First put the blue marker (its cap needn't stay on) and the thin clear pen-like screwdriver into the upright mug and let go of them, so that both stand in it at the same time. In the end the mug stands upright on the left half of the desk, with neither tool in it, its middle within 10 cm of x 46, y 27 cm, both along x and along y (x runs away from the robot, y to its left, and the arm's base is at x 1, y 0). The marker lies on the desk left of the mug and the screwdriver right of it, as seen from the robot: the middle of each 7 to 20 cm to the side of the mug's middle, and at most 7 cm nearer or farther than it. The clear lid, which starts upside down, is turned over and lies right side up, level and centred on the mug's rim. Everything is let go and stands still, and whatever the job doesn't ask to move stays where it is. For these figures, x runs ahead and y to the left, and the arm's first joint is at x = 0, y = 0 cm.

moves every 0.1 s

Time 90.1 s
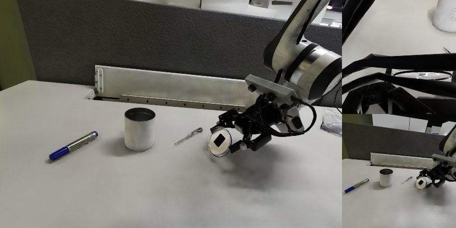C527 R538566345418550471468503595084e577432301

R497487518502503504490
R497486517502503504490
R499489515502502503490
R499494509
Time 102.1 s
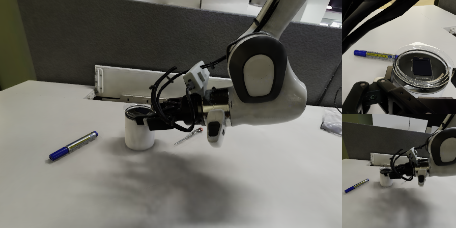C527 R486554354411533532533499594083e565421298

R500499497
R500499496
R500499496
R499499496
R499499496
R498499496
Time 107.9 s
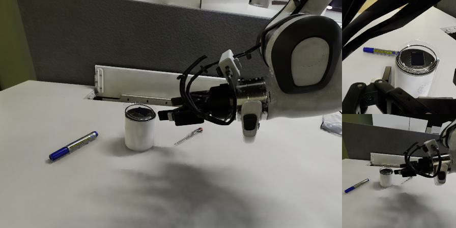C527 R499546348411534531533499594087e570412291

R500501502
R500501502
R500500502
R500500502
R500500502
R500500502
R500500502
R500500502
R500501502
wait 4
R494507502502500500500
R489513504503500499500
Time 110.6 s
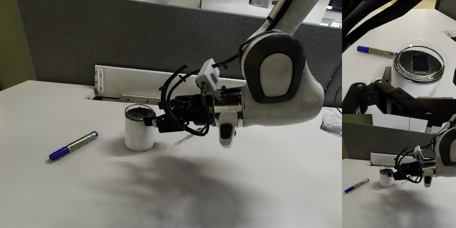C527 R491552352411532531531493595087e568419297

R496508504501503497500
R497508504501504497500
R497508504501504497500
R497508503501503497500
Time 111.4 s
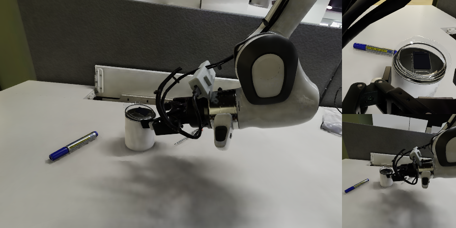C527 R489554352412534534533492594087e567420297

hold
hold
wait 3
R498498500
R495497501
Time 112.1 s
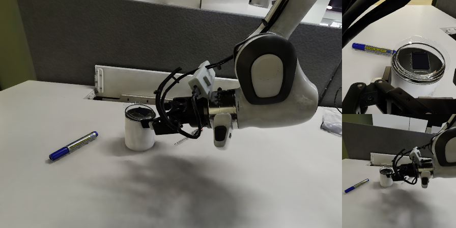C527 R489554353412534534534492594087e567420297

R493497502
R492497502
R492497503
R491497503
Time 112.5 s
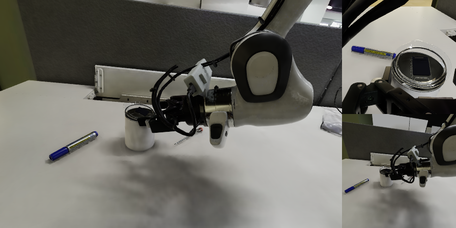C527 R487553353412534534534492594087e566420298

R494498502
R496499501
hold
hold
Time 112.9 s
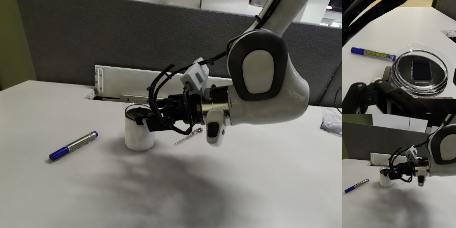C527 R486553354412534534533491594087e565420298

hold
hold
R500500500500500500480
R500500500500500500480
R500500500500500500481
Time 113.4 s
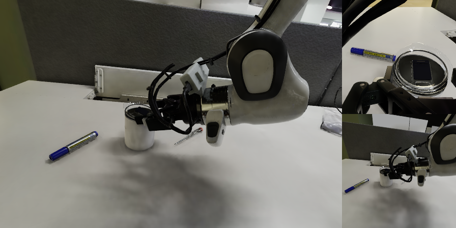C527 R485553354412534535534491594084e565420297

R500500499500500500484
R501500499500500500484
R501500499500500500485
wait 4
R501491499
R501482499
R512479495498500498490
R522477491495500496490
R532480486493500495490
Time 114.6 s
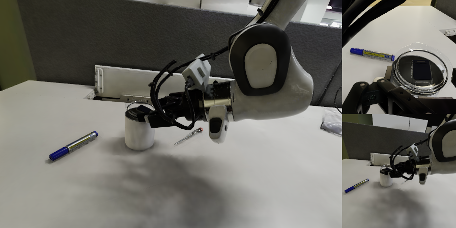C527 R487552354413535535534492594084e565418296

R539483482492499494490
R539486479493498495490
R536489479493498495490
R530491480494498496490
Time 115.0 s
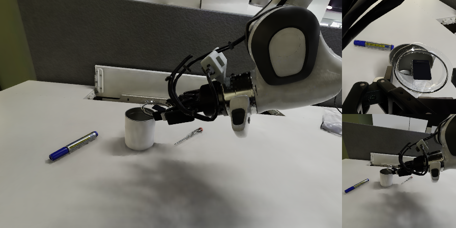C527 R498549352416543534536497593084e566411291

R524493481495497497490
R518493484496496498490
R514493486497496499490
R510494489497497499490
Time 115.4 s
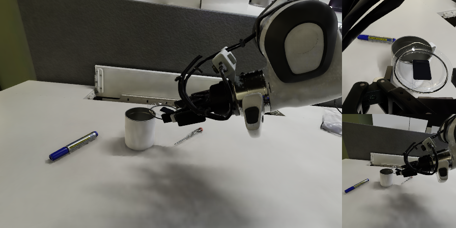C527 R502549349417546532536499593084e567409289

R507494490498497499490
R505493490498497500490
R504493491499497500490
R504493491499497500490
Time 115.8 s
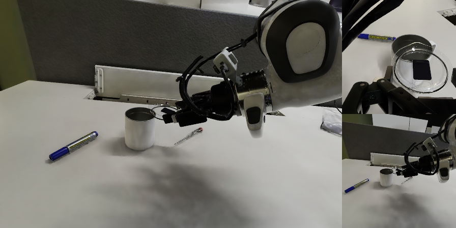C527 R503549349418547532536499593084e567408288

R504493491499497500490
R503493493499497500490
R502493495
R500495497
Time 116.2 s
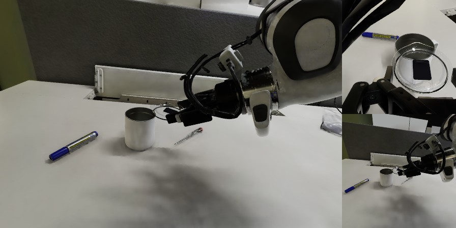C527 R505548347417548530534500594084e567407287

R498497498
R497499499
R497501500
R498501501
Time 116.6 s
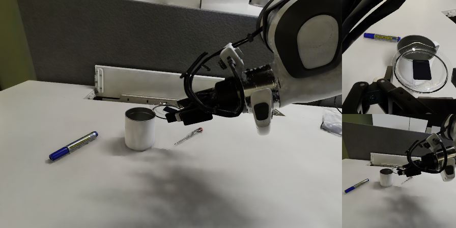C527 R504547346417548529533500594084e567406286

R499501502
R499501502
R500501502
R499501502
R499502502
R499502502
R499502502
R499502501
R500502502
R500502502
R500502502
R500502502
hold
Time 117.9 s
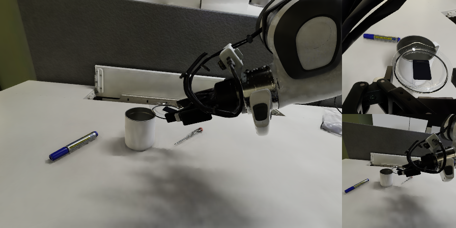C527 R504547347417547529533500594083e568406287

hold
hold
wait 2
R495499501
R489499503
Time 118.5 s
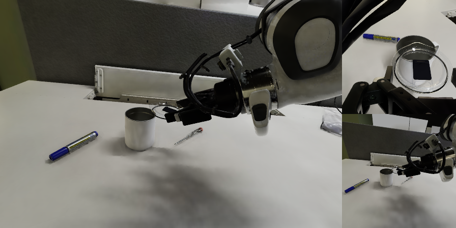C527 R503547347417547529533500594083e568407287

R480500507
R473503511
R470506513500501500490
R470510514
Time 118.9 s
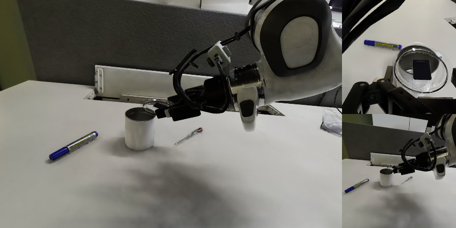C527 R497546349415545528531500595083e567408288

R477511512500503498490
R480512511500504498490
R484511510500504498490
R487510509500503498490
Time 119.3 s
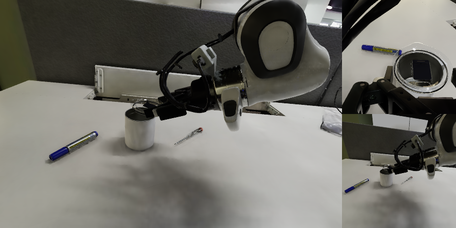C527 R491548351415544527531501595083e565411291

R489510508501503497490
R490511508501503497490
R490511507501503497490
R491511506501503497490
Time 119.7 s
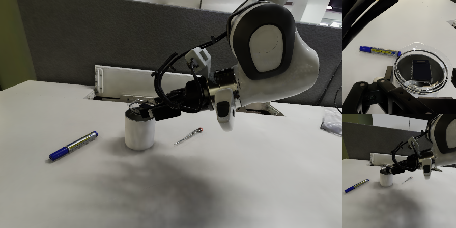C527 R488549353414544527531501595083e564413293

R491512505501503497490
R493511504501503497490
R494511504501503497490
R496509503501503497490
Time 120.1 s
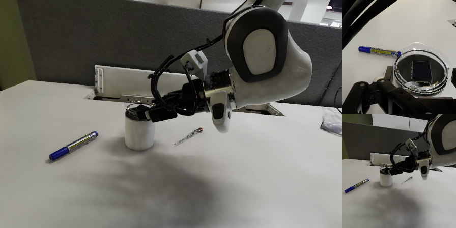C527 R487550353414544527531501595083e564414294

R497507503501503497490
R498506503501503497490
R498505503502503497490
R498505502502503497490
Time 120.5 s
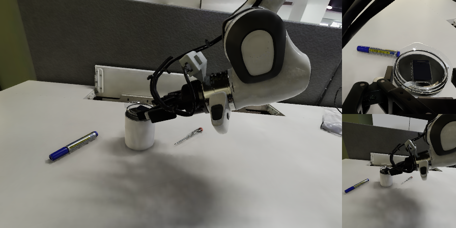C527 R487551354415544529532500595083e564415294

R498505501501502497490
R498504500
hold
R501500502
